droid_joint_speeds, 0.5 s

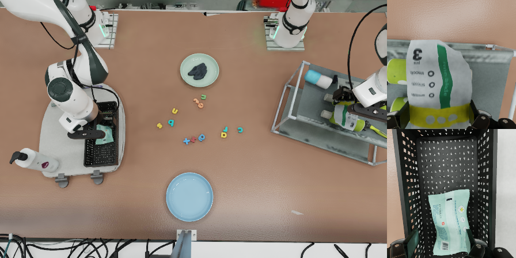R joints 4 20 12 -119 -7 137 19, 553 -361 100, -2 -2 -100, 5 -100 2, 70. L joints -1 2 6 -115 4 109 19, 525 577 277, -11 6 -99, -30 -96 -2, 79. Camera 882 21 1035, -33 0 -95, 0 100 1

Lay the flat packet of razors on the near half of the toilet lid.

[0.12, -0.02, 0.01, 0.17, 0.11, -0.25, 0.45, 0.21, -0.11, 0.00, -0.10, 0.01, -0.10, -0.04, -0.64, 0.57]
